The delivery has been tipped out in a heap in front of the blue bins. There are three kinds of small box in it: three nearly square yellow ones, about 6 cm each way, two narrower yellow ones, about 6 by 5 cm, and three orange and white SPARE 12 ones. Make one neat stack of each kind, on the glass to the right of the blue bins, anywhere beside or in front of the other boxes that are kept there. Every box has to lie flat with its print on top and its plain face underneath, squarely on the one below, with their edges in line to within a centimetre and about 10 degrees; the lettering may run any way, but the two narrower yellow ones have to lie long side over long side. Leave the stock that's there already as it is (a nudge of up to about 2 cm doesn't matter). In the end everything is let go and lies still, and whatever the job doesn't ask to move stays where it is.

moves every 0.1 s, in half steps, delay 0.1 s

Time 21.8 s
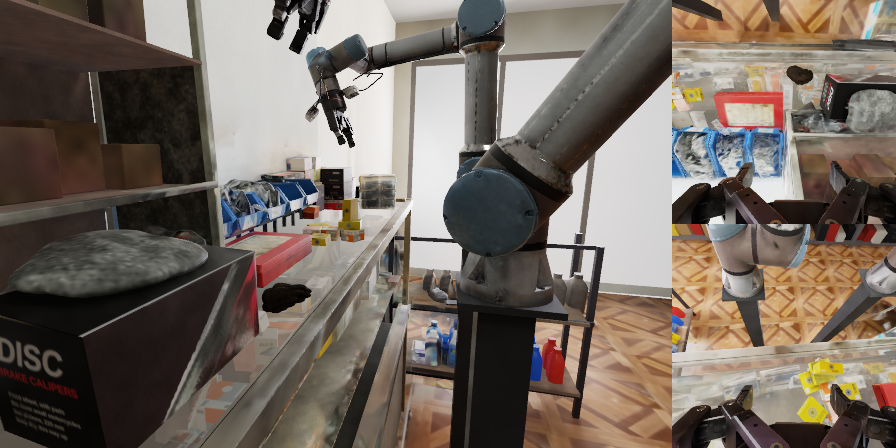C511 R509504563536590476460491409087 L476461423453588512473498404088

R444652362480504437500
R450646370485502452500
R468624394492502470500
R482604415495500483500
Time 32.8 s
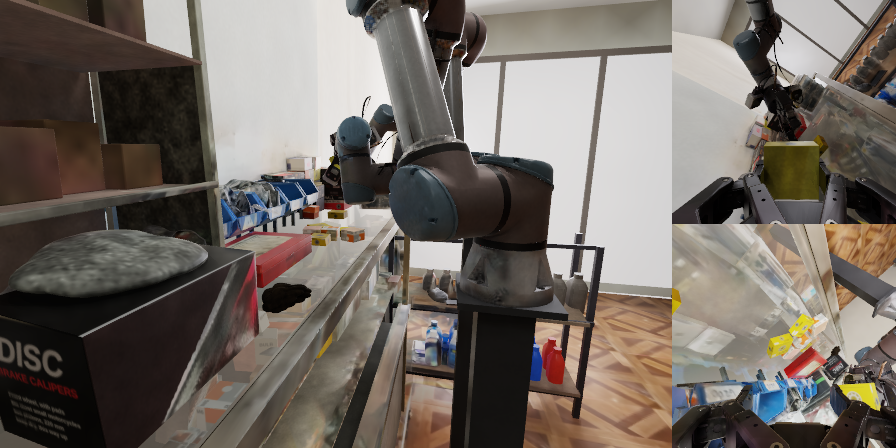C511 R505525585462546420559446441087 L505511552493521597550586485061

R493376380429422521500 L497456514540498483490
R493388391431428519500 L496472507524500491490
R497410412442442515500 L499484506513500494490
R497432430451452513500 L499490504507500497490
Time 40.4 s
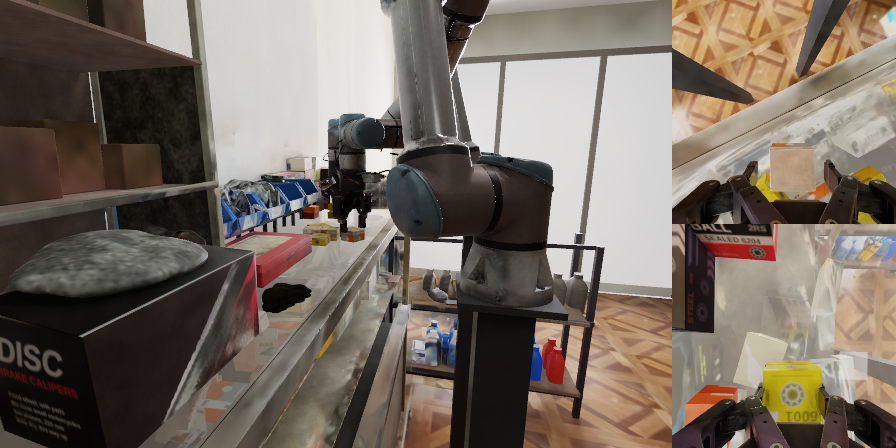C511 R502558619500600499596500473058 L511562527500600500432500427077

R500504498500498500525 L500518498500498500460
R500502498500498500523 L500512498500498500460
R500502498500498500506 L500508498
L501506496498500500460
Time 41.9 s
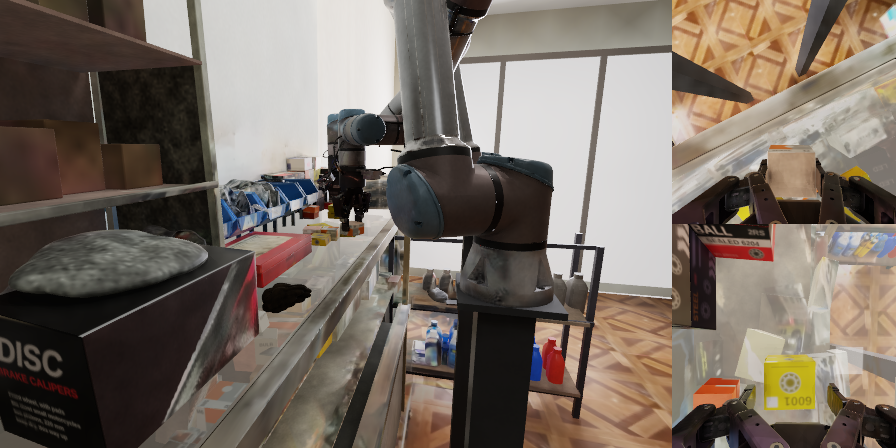C511 R502550617502600491595495469075 L510555523499600505430503428052

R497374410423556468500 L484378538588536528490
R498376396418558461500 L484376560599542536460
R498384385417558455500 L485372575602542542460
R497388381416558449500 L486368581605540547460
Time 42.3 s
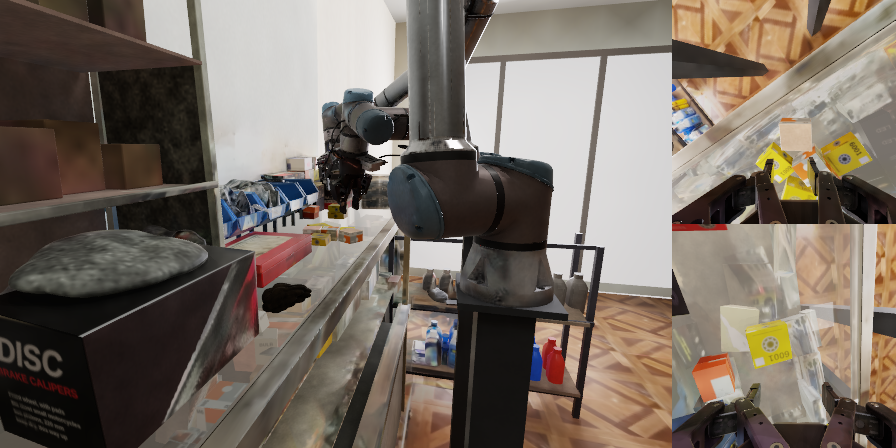C511 R502536606509590458583470454072 L508542529491590542419518444037

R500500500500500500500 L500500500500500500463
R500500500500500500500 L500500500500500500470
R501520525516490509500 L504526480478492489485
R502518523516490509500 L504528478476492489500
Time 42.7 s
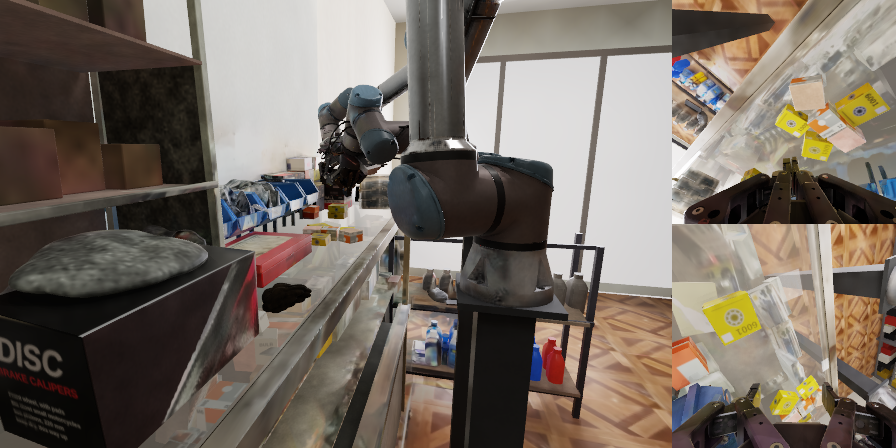C511 R502531600512582445576456451072 L507535534487579560414521454002

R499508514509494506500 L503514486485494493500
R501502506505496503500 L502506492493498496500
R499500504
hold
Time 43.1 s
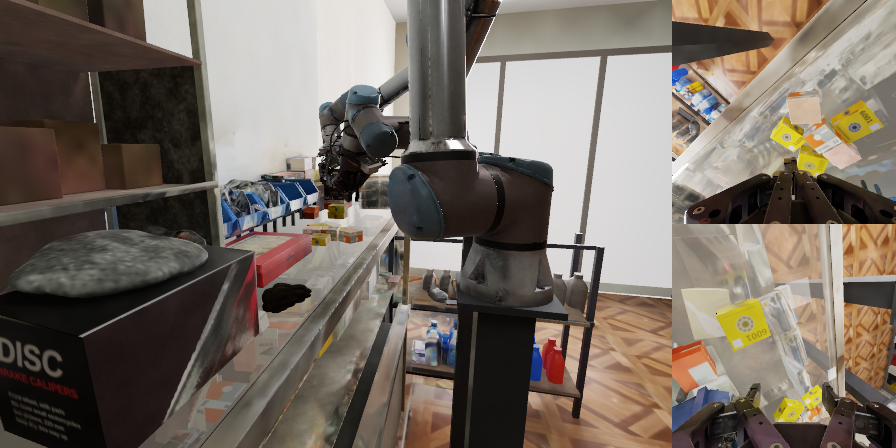C511 R502533602511585449579461452072 L507538531489585552416520450001

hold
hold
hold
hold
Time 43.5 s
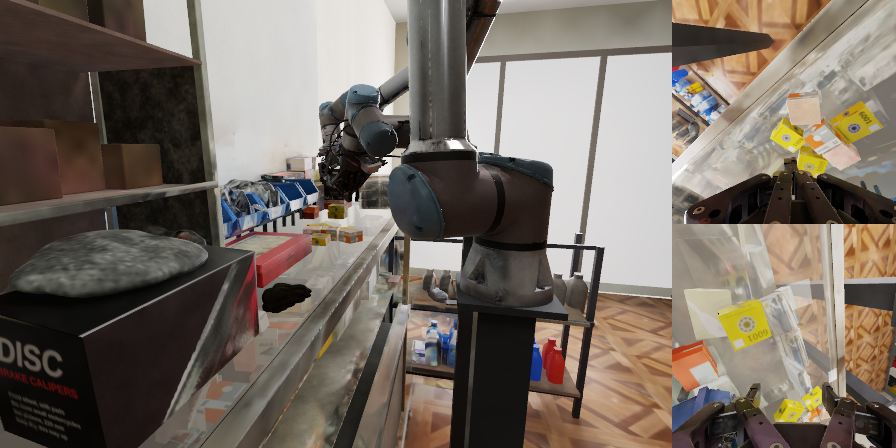C511 R502533602511586450579462452072 L507538531489585552416520450001

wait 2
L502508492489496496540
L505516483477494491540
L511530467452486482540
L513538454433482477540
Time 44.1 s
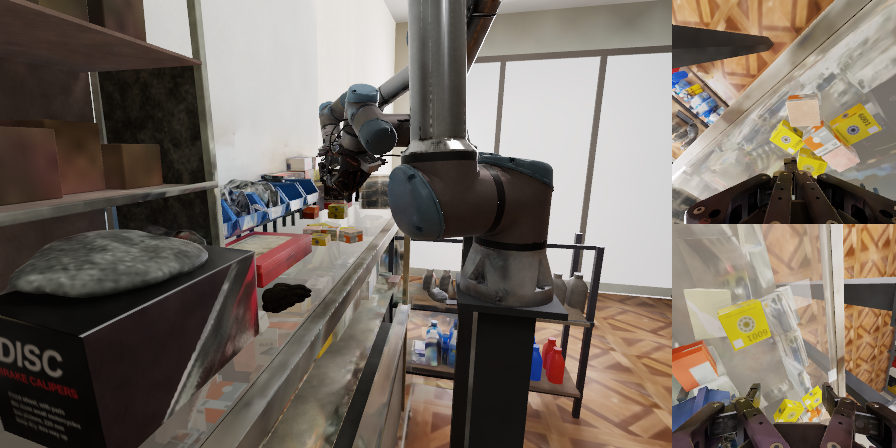C511 R502533602511586450579462452072 L507538531490587549417519448007

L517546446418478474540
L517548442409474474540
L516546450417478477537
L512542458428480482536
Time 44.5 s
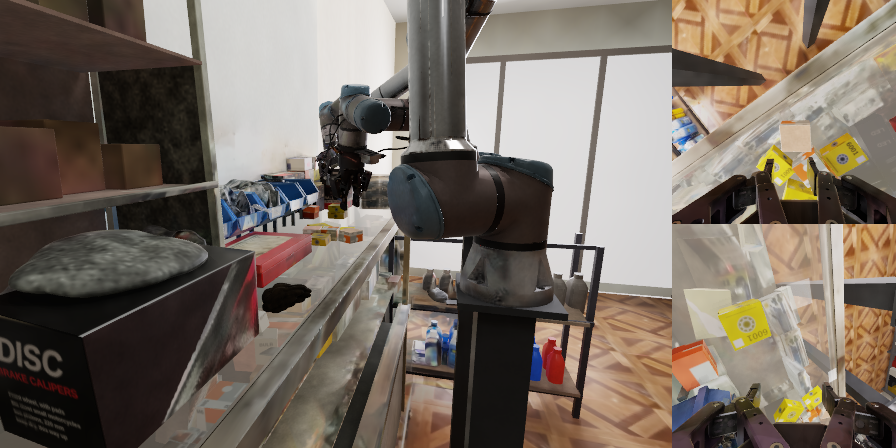C511 R502532602511586450579462452072 L509544525497598520423510437045

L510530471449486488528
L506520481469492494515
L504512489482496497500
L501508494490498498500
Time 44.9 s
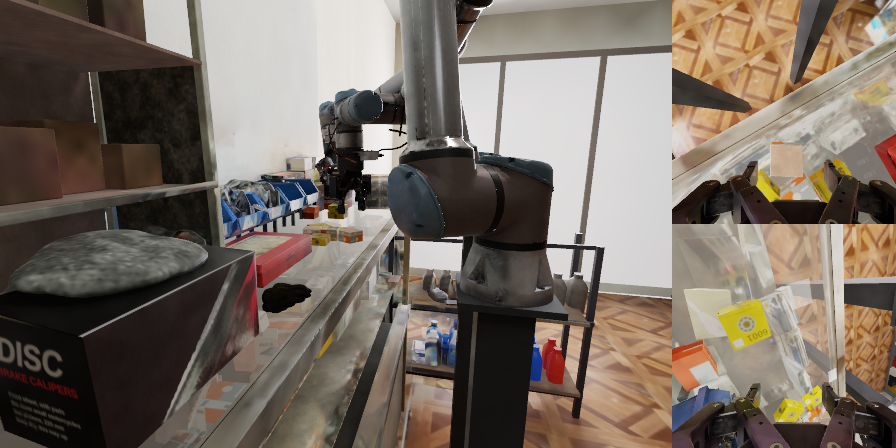C511 R502532602511586450579462452072 L510548521503600495428499431077

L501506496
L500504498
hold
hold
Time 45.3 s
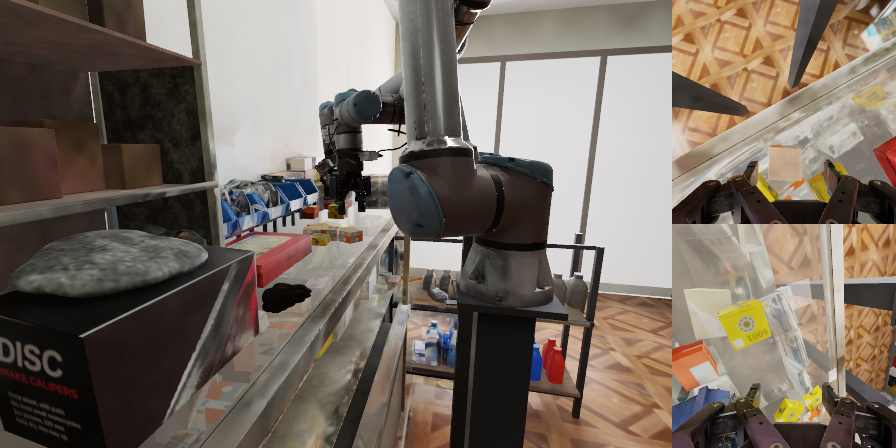C511 R502532602511586450579462452072 L510548521503600493428497430077

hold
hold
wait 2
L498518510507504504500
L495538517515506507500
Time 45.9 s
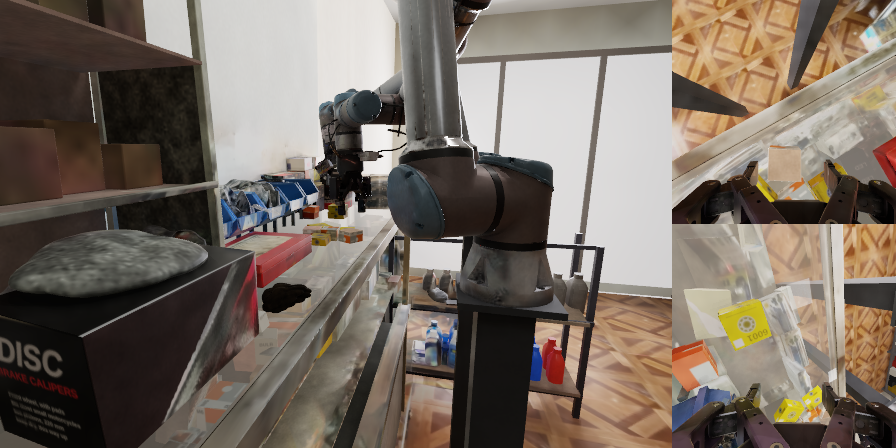C511 R502533602511586450579462452072 L510548521503600493428497430077

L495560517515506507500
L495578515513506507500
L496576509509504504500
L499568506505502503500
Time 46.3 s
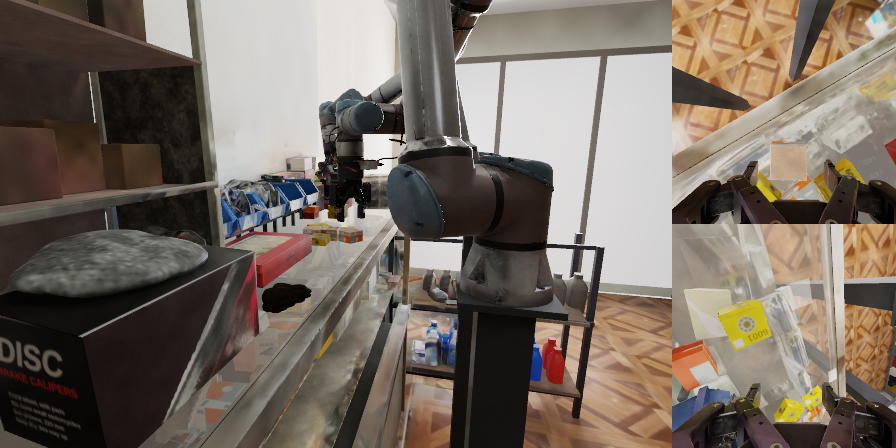C511 R502533602511586450579462452072 L510554523500600498427499432077

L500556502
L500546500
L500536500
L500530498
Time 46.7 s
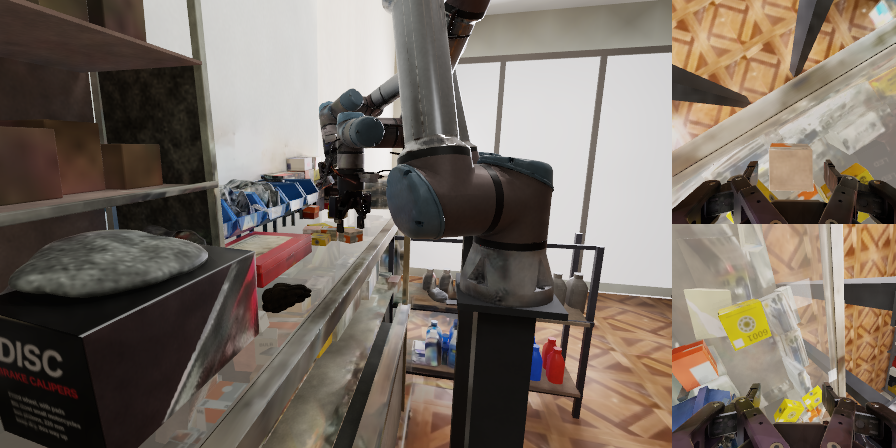C511 R502533602511586450579462452072 L509562524499600500426500432077

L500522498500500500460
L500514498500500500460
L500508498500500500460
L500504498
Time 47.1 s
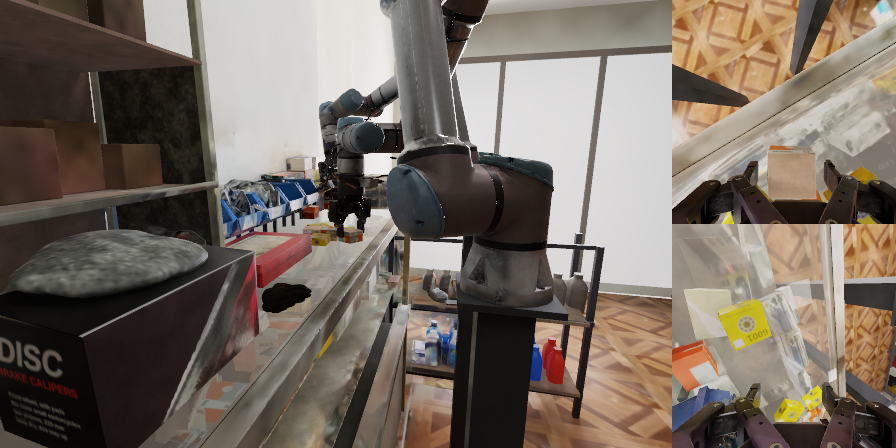C511 R502533602511586450579462452072 L509564524499600500426500432071

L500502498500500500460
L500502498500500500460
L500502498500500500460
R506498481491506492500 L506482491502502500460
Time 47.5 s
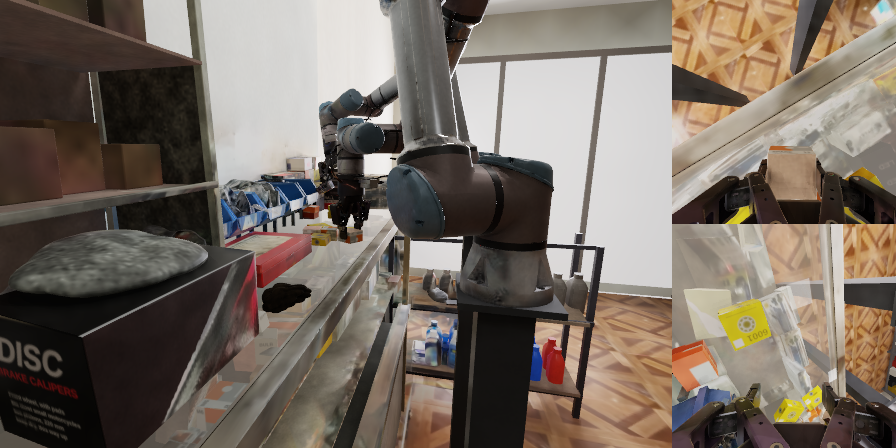C511 R502533602511586450579462452072 L510565524499600501426500432052

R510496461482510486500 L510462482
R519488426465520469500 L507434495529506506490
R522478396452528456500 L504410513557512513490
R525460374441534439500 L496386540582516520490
